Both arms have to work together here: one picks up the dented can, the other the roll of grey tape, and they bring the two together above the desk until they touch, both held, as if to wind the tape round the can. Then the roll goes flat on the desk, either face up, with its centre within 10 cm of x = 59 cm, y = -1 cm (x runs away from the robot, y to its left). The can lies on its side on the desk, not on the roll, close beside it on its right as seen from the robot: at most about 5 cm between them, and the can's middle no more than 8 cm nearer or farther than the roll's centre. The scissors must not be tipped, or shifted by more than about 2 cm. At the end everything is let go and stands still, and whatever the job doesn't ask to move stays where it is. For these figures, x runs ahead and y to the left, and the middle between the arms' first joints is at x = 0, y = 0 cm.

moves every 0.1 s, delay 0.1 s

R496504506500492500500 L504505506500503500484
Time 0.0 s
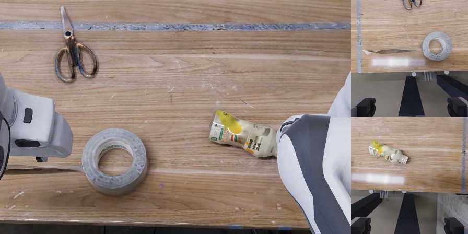C565 R563705328501600499600499501078e562620212 L439705328499600499600501496079e436620213

R492508513500485500500 L508509511500506500484
R485516523500479500500 L514519520500509500500
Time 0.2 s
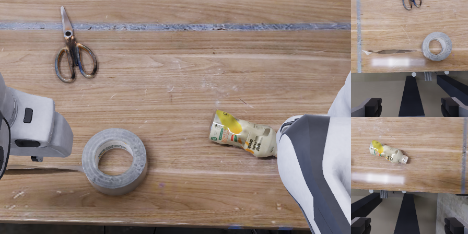C565 R563705328501600500600499506078e562620213 L439705329499600500600501494057e436620214

R480523532499477500500 L519527527499510500506
R482522530499481500500 L518526525498509500500
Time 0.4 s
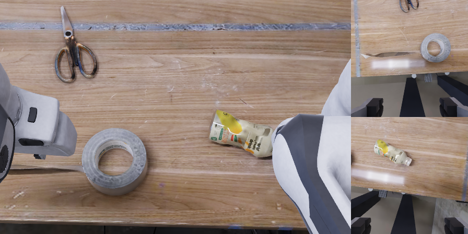C565 R560707331501600501599499517078e563618217 L441708332499600501600501490062e435619218

R482526533498481500500 L519529527498509500500
R482528535498479500500 L519531529498509500500
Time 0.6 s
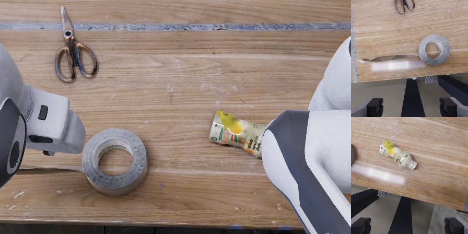C565 R557709334501600501597499523078e563617221 L443711334499600501599501487062e435617222

R485525530499482500500 L516527525498508500500
R485528531499481500500 L517531525498508499500
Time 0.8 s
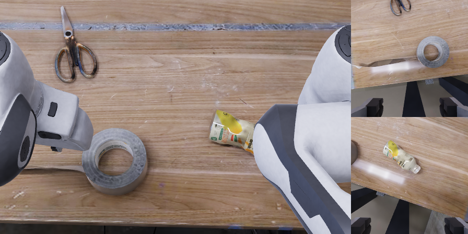C565 R555713338501600501595499532078e563615228 L445715338499600501599501484062e435615228

R484531532499480500500 L518534526498509499500
R487527528499482500500 L516530523499508499500
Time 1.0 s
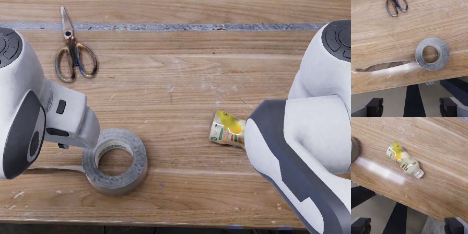C565 R552716342501600501591499540078e563614234 L447718341499600501598501480062e436614234

R486531529499481500500 L516533523499508499500
R485534530499480500500 L517537524499509499500
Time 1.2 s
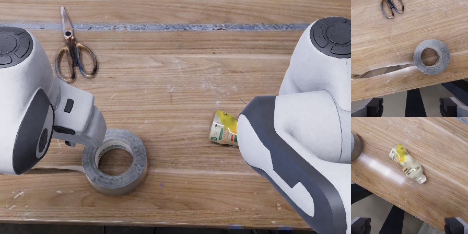C565 R550720345500600500588499548078e563613241 L449723344499600501597501476062e437613240

R488530526499483500500 L515532520499508499500
R487534526499481500500 L515536520498508499500
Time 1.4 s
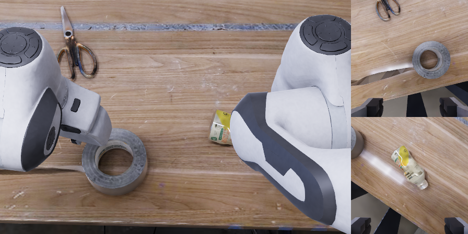C565 R548724349500600500583499556078e562613247 L451727346499600501596501473062e437613246

R487537527499480500500 L515539520498509499500
R489532524500482500500 L513534518499507499500
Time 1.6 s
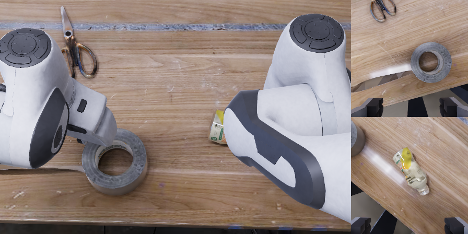C565 R545729352500600500576500565078e561613254 L453732349499600501595501469062e438613254

R488537524499482500500 L513538518499508499500
R488540524499480500500 L513542518499509499500
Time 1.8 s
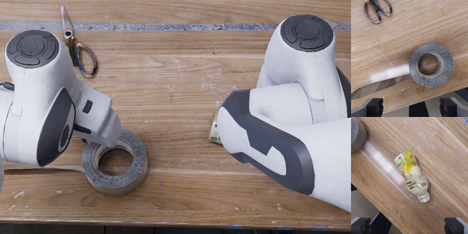C565 R544734355500600500570500571078e560614260 L454737352499600501594501466062e439614260

R490535521500483500500 L511536515499508499500
R490538520500482500500 L511539515499508500500
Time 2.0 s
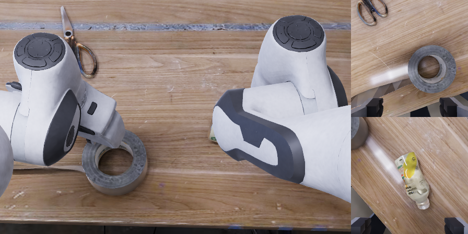C565 R543737357500600500565500576078e559615265 L455741353499600501593501463062e440615264

R490538519500482500500 L510539514499508500500
R491537517500483500500 L509537513499508500500
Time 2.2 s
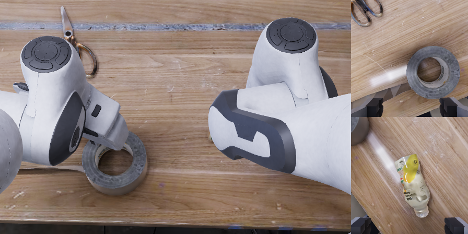C565 R541742359500600500559500581078e558617270 L457746355500600501592501460062e441616270

R492528513500487500500 L507529510499506500500
R493525511500487500500 L505526509499506500500
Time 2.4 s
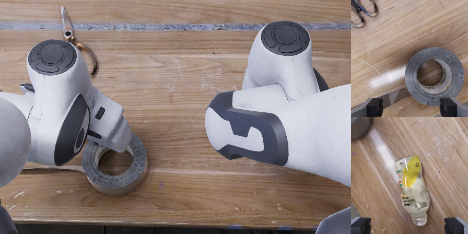C565 R540747361500600500552500585078e556619275 L458750356500600500590500457062e442618275

R494521510500487500500 L505522508500506500500
R495520509500487500500 L504520507500506500500
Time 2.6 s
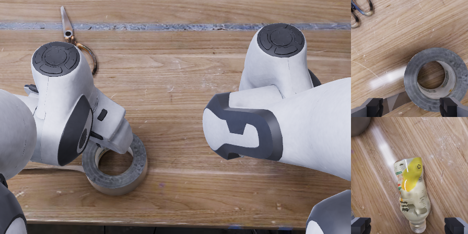C565 R540750362500600500547500588078e556620278 L458754357500600500590500456062e443619278

R496518508500488500500 L504519506500506500500
R497517507500490500500 L503517505500506500500
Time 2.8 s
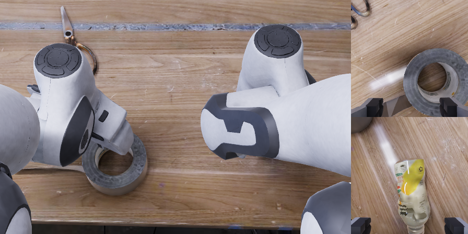C565 R539752363500600499542500591078e555621281 L459756357500600500589500454062e443620281

R498515506500492500500 L503515505500505500500
R498514506501494500500 L503514504500504500500
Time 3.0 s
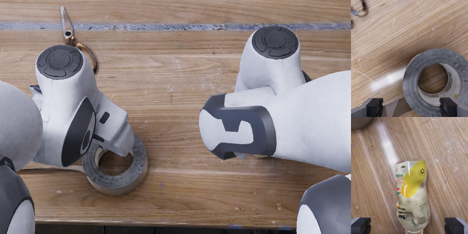C565 R538754364500600499539501592078e555622282 L459758358500600500588500452062e443621282

R499514506501495500500 L502514504500504501500
R499514505501495500500 L502514504500503501500
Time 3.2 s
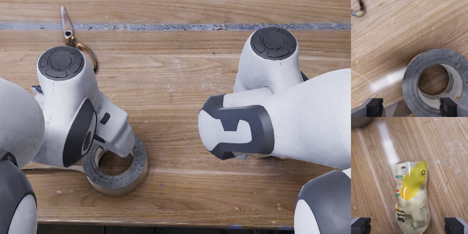C565 R538755364500600499537500593078e555623284 L459759358500600500587500451062e444622284

R500511505500496500500 L502511503
R500508504500497500500 L502509503
